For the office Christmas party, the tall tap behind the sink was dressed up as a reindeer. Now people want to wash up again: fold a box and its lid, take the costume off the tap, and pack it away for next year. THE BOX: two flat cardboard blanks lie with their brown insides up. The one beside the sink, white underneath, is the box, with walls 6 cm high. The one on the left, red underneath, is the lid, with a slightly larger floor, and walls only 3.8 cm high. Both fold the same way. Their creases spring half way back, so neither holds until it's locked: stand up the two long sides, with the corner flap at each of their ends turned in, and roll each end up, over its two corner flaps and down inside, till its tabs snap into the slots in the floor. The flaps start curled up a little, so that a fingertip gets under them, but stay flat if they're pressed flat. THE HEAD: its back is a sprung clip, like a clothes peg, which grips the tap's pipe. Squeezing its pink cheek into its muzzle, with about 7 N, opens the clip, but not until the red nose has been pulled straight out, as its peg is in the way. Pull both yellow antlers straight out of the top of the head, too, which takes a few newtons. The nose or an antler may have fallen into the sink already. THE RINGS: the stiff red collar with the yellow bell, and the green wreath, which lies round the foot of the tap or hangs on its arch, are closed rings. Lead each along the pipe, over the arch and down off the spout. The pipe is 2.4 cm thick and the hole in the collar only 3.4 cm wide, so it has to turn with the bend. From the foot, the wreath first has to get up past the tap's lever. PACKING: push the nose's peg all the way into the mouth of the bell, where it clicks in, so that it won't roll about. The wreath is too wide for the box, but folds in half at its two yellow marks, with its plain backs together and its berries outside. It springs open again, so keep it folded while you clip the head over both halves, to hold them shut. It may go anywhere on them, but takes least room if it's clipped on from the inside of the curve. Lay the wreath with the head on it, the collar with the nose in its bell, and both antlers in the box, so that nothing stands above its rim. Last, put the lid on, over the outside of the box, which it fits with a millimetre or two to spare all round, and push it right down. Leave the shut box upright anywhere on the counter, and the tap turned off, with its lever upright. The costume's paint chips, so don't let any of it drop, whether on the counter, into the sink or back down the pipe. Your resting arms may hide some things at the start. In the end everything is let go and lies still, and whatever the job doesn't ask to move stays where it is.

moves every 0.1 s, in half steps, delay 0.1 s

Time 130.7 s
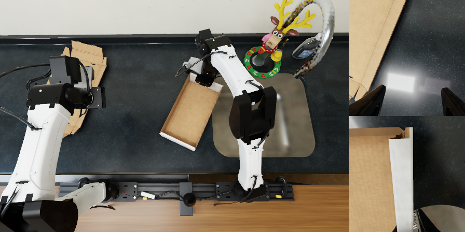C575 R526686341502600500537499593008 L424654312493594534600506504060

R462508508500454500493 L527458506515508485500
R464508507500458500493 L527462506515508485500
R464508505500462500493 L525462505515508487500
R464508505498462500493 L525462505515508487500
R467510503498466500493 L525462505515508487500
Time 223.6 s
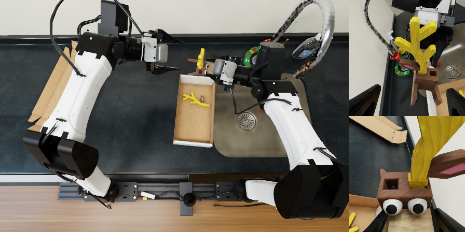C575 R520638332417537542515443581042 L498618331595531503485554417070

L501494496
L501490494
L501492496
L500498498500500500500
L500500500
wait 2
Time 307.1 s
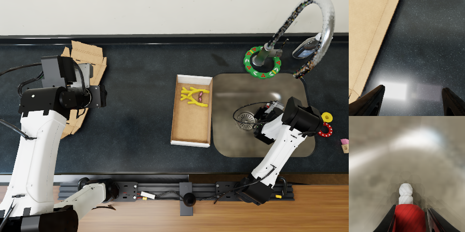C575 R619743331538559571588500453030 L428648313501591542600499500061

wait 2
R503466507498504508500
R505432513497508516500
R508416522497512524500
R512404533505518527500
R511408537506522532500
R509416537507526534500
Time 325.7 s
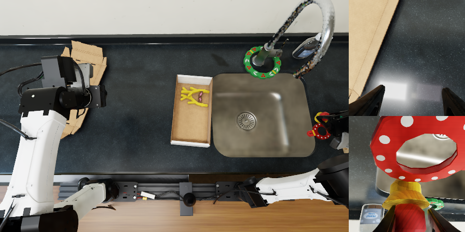C575 R632669299483583553405500468030 L428648313501591542600499500061

R426482503504470501500
R410480502504466503500
R436484505505474503500
R436484503505472503500
R427486499505468505500
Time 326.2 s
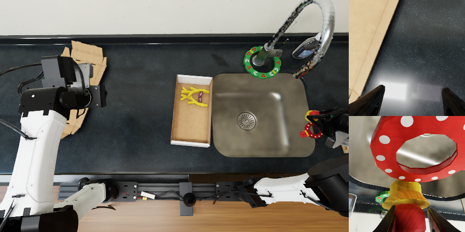C575 R619664299474583550412502452030 L428648313501591542600499500061

R411482498505464505500
R410476500508462502500
R411476496507462504500
R415480495507462504500
R415482495507462506500
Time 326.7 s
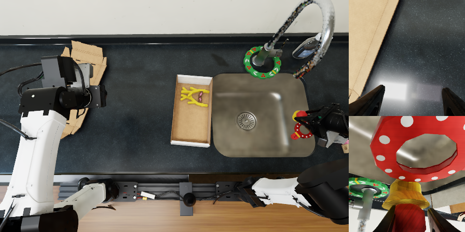C575 R601658297463582544426502433030 L428648313501591542600499500061

R411482496507460506500
R417484497507464506500
R416484499509462506500
R415482497507462507500
R423486498507466507500
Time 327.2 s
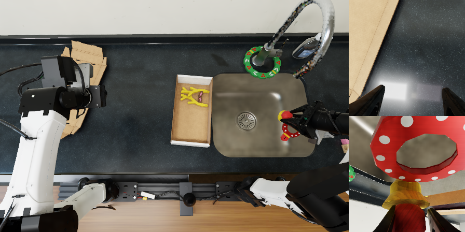C575 R587654295453580536442503418030 L428648313501591542600499500061

R422484502507464507500
R416484501506462509500
R424486503506466509500
R425484507506466509500
R419484508504464509500
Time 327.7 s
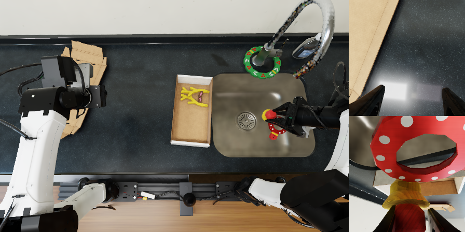C575 R571650295444579526464505407030 L428648313501591542600499500061

R425484509504468509500
R425482515506470509500
R422478521506468509500
R422476523504468509500
R421476527504470509500
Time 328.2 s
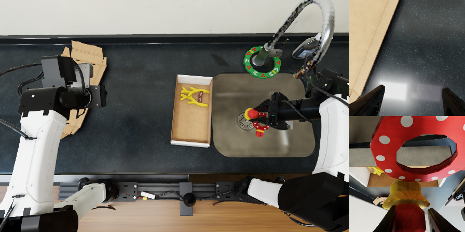C575 R553647295437576512490507401030 L428648313501591542600499500061

R419484528502470509500
R412490529498470510500
R441496527494482509500
R441498520493484507500
R431500518493480505500
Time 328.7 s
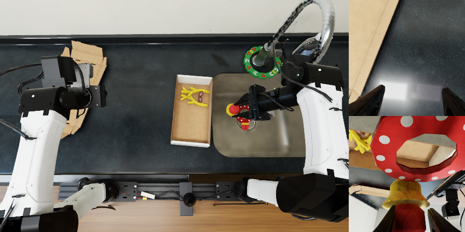C575 R539644298434575501510510401030 L428648313501591542600499500061

R415500515493474505500
R414506509493472505500
R414512503491472502500
R422512502491474502500
R423520498494472499500
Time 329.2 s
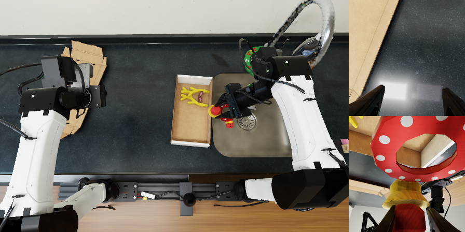C575 R524644296436575486531509405030 L428648313501591542600499500061

R424526494495468497500
R440526496495474495500
R446536493496470491500
R448546487497464487500
R445560480499458485500
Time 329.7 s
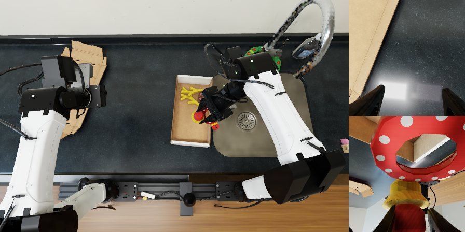C575 R511647291442576472551507414030 L428648313501591542600499500061

R451566480499458484500
R468556487501468486500
R479556492498476489500
R486556497500482492500
R489558494496484491500
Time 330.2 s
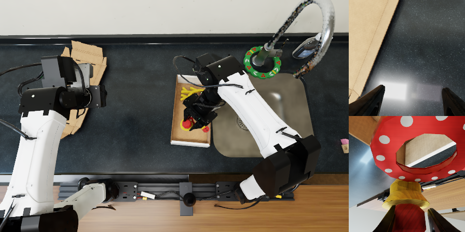C575 R503655287454581463570506428030 L428648313501591542600499500061

R492558490492486490500
R494556491492488490500
R494552491491490492500
R494548491491492492500
R494546491491492492500
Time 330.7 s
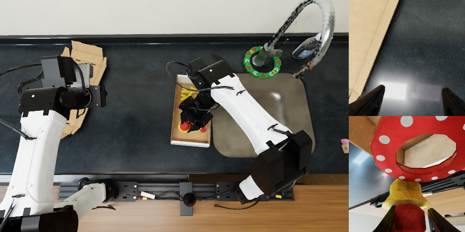C575 R501659285458582461574505433030 L428648313501591542600499500061

R494546491491492492500
R496546491491492492500
R497540493491494492500
R499534494491496492500
R499532496491496494500
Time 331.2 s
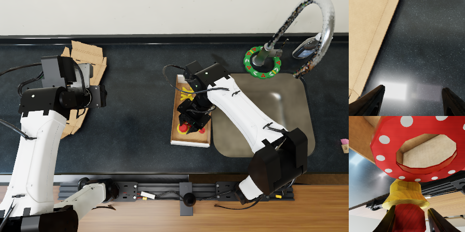C575 R501662284460582460576505435030 L428648313501591542600499500061

R499532496491496494500
R499532496491496494500
R499532496491498494500
R499530496491498494500
R499530496489498494500
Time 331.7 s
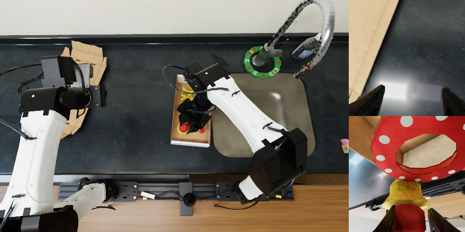C575 R501662284460583460576505435030 L428648313501591542600499500061

R499530496489498494500
R496530497491498494500
R496528497491498494500
R499528496491498494500
R499528496491498494500
R499528496491498494500
R499528496491498494500
R499528496491498494500
R499524496493498494500
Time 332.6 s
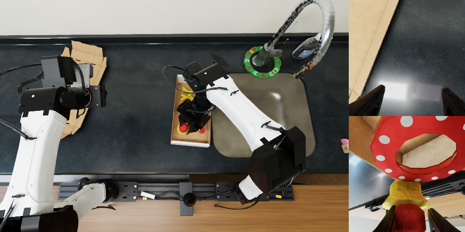C575 R501664284461582458576503435030 L428648313501591542600499500061

R498514498495498497500
R498506500
hold
hold
hold
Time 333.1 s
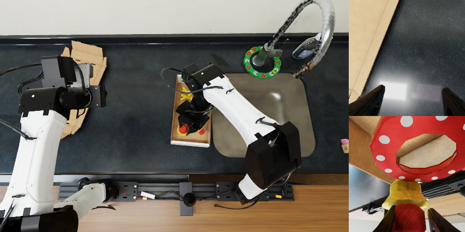C575 R501666284463582456577500436030 L428648313501591542600499500061

R498520502
R498538502
R500552498
R503558495
R503552495
R503544495
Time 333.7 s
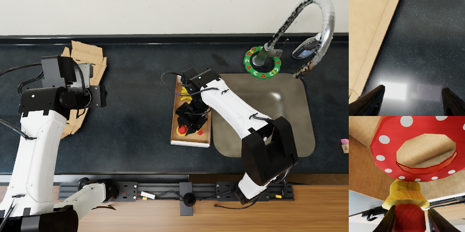C575 R500674285463582457577501436030 L428648313501591542600499500061

R503536495
R503524495
R503520495
R503518496
R503520496
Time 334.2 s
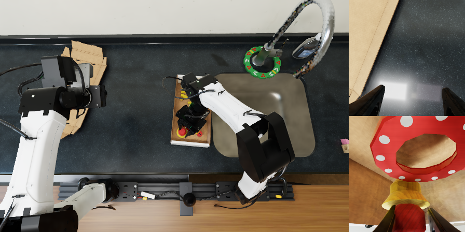C575 R500681284463582456577501436030 L428648313501591542600499500061

R503522496
R503522496
R503520496
R503514496
R503508496
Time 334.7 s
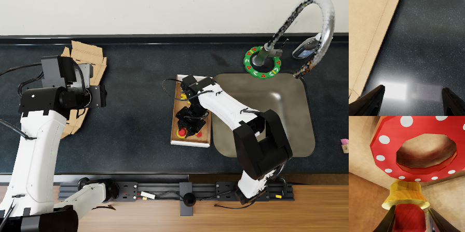C575 R500684284463582456577501436030 L428648313501591542600499500061

R503506496
R503504496
R503504496
R502504498
R502504498
R500502498
R502502498
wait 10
R500502500500500500514
R500500500500500500514
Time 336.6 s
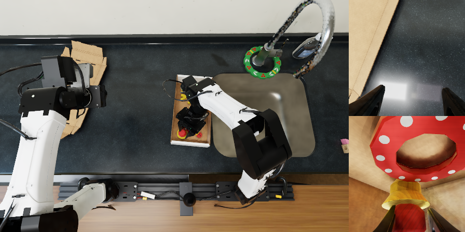C575 R501685284463582455577500436035 L428648313501591542600499500061

R500500500500500500509
hold
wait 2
R500464500
R500426500
R496392507
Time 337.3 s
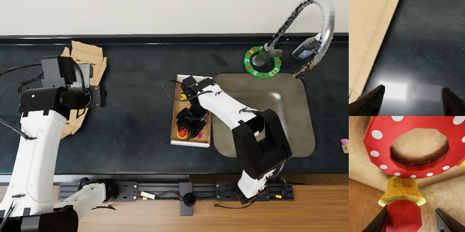C575 R502684282465581453577496436043 L428648313501591542600499500061

R487370522515500507500
R485390525520500510500
R487424526522500511500
R491460514513500507500
R497478505507500504500
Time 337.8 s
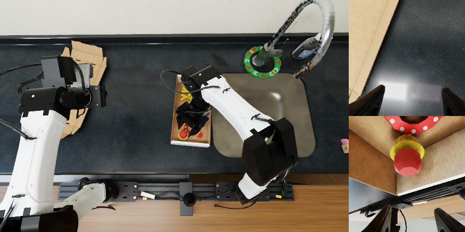C575 R501669283464581454577498436043 L428648313501591542600499500061

R497478505507500504500
R496478507507500504500
R496478507507500504500
R496478507507500504500
R496478507507500504500
R496478507507500504500
R496478507507500504500
R497480505505500503500
R497484504
R498492502
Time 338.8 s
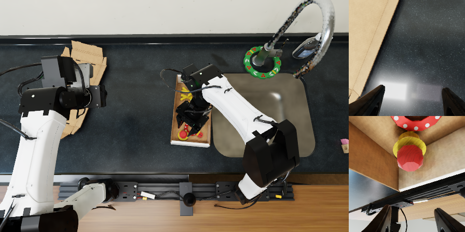C575 R500667284463582455577500436043 L428648313501591542600499500061

hold
hold
R518486520514494501500
R537474538528486502500
R555482552540478502500
R569496563545474499500
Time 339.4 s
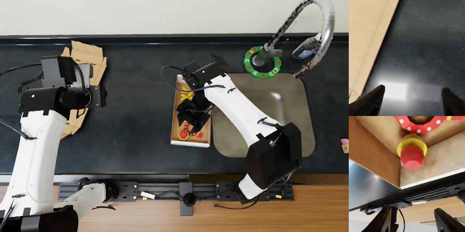C575 R504663287464585462580507441043 L428648313501591542600499500061

R577514563546470495500
R581522564545468491500
R563520540530476492500
R567526530527476487500
R573532531528474485500
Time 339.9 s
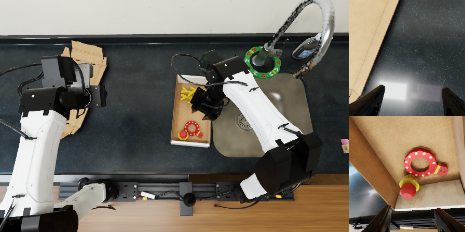C575 R514663298469593480587520456043 L428648313501591542600499500061

R564528525521480486500
R572528525522478482500
R578530530524474481500
R570526525520478484500
R577528524521478480500
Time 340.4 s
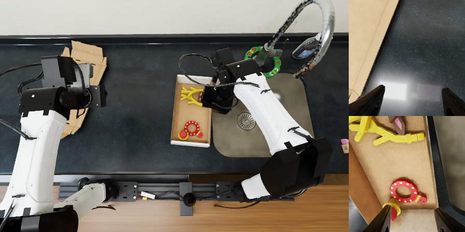C575 R525666306477597494594521472043 L428648313501591542600499500061

R580530527523476478500
R571528521519480479500
R575530522517478477500
R579532524518476473500
R572532519513480476500
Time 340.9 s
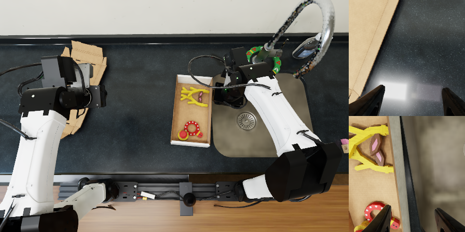C575 R539669314487599510598514489043 L428648313501591542600499500061

R576534520513478474500
R578538526516476473500
R572536519513478474500
R572542517512478472500
R573546523514476472500
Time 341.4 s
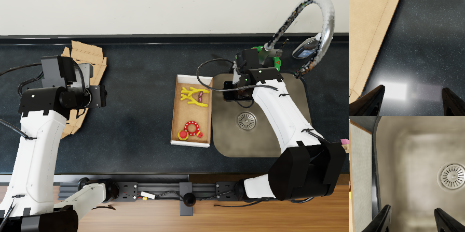C575 R550673321498597522600502502043 L428648313501591542600499500061

R566544518510480473500
R564556517508478473500
R560568525510476473500
R552570513502482478500
R545588507498480479500
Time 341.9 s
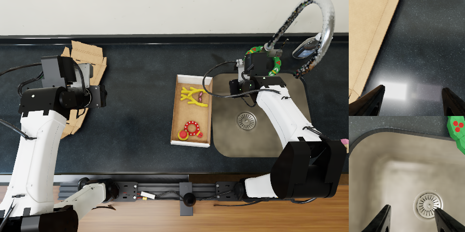C575 R560676331507591540598486514043 L428648313501591542600499500061

R540600514500478480500
R540608514502474480500
R540610506502472478500
R541598498505470476500
R538590492505466476500
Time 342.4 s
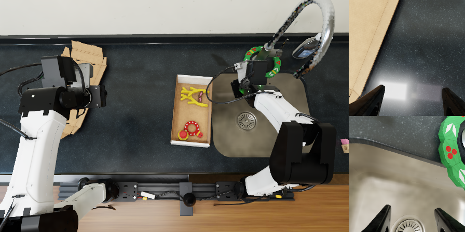C575 R567688342511581557591469526043 L428648313501591542600499500061

R540578486503464474500
R535570481503462474500
R531558478504460472500
R528552473504460470500
R526544471504462470500
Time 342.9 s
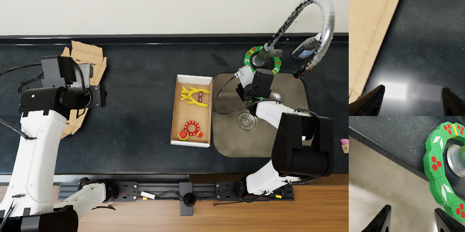C575 R575691345513570570578449536043 L428648313501591542600499500061

R523542466504462468500
R521534466505464466500
R520532463505464466500
R518528463503466464500
R518524463503468464500
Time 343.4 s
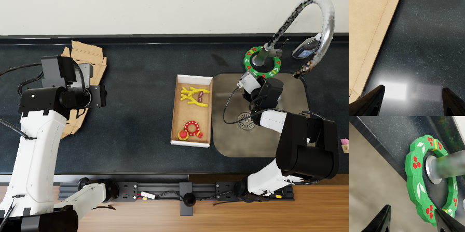C575 R583687344513554583552425541043 L428648313501591542600499500061

R515520464504470462500
R515516466506470460500
R515514468506472460500
R513516468504474460500
R507528477501478467500
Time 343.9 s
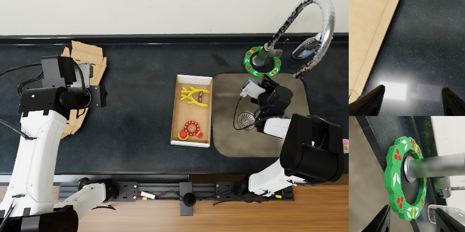C575 R588680342513539591523409535043 L428648313501591542600499500061

R501538484497482475500
R500546488493486482500
R504542491495490485500
R505536495497492487500
R506534493495494493500
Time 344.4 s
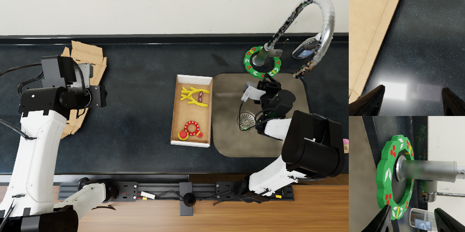C575 R589680343511533594505406533043 L428648313501591542600499500061

R504532493495496497500
R504528493
R504526493
R504528493495500503500
R504526493495500503500
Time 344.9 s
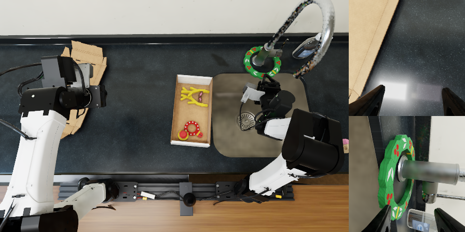C575 R589681343510533594502406533043 L428648313501591542600499500061

R504526493495500503500
R504526493495500503500
R504526493495500503500
R504526493495500505500
R502522492
R501514496
R499512496
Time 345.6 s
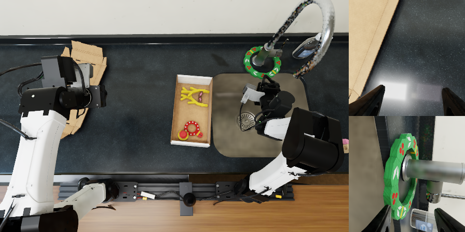C575 R589683342510535593502406534043 L428648313501591542600499500061

R499512496
R499512496
R499512496
R499512496
R501510496
R499512496
R501508496
R501508496
R501508496
R501508496
R501508496
R501506496
R501506496
R498506498
R498506498
R498506498
R498506498
R498506498
R498504498
hold
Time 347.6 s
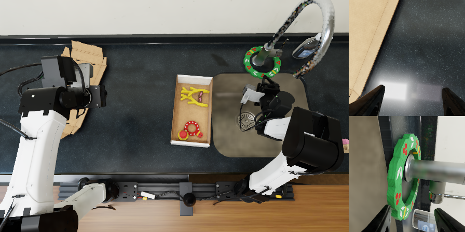C575 R589684342510535593502406535043 L428648313501591542600499500061

R498504498
R498504498
R498504498
R500520510508498500500
R502536521518498500500
R502556529518498502500
R502554531518498504500
R501530525513498505500
R499518526507498506500
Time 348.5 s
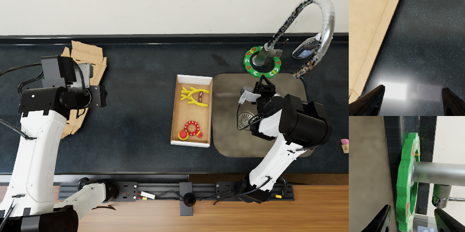C575 R590691347510522597500402522043 L428648313501591542600499500061

R498506530505498503500
R499500533
R498500522
R496502518
R496506518
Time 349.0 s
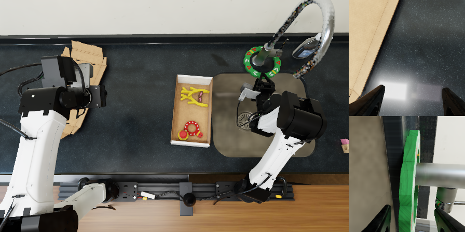C575 R592692352510518598500402518043 L428648313501591542600499500061

R496508522
R494510521
R493508523
R490508518
R489506512
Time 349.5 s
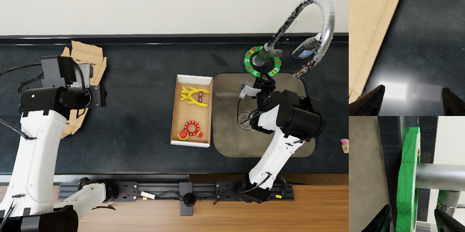C575 R593693355509518598500402518043 L428648313501591542600499500061

R490506508
R491506506
R491506506
R491506506
R491506506
R491506506
R493504505
R498504502
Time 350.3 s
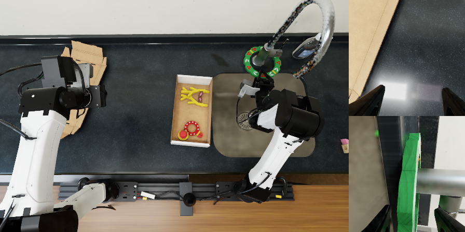C575 R591693356508518598500402518043 L428648313501591542600499500061

hold
R502502500500502500460
R502500500500500500460
R502500500500500500481
R498524489491500502489
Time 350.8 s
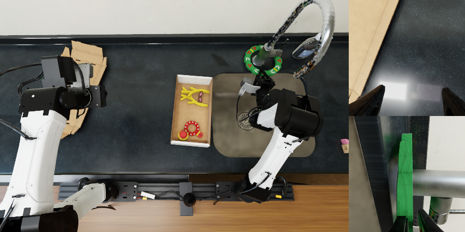C575 R592690357509514599500401514012 L428648313501591542600499500061

R498524489491500502489
R498524489489500504489
R498526489489500504490
R498522489491500502490
R498524489491500502490
R498524489491500502490
R498524489489500504490
R498526489489500504490
R498524489491500502490
R498524489491500502490
R498524489491500502490
R498526489489500504490
R498526489489500504490
R498524489491500502490
R498524489491500502490
R507510493493500503490
R517498497498500502490
R526484503502500500490
R529474506506500499490
R526476501
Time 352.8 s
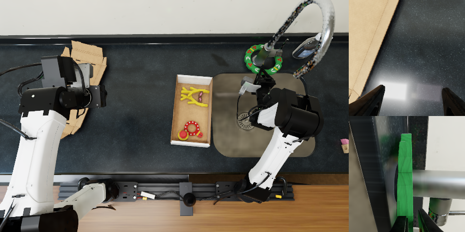C575 R592689359508513599500401513012 L428648313501591542600499500061

R523480499
R517460497506504499490
R515438497510508500490
R513414498514516501490
R506396499516522499490
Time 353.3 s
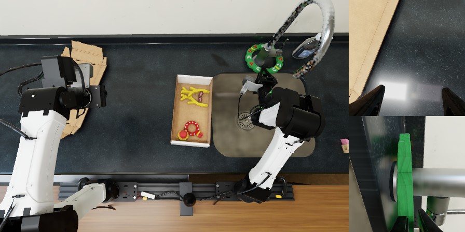C575 R594687359509512599501401512011 L428648313501591542600499500061

R500386500519532498490
R487388502517536495490
R488394500515540497490
R496396497513546497490
R507392495513548497490
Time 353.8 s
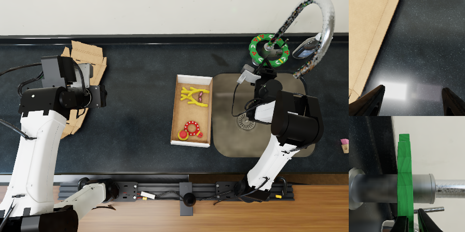C575 R590674362525507597501400507011 L428648313501591542600499500061

R509386496513548495490
R508366502515550495490
R501342506517550495490
R504358501521538496490
R499350494523530497490
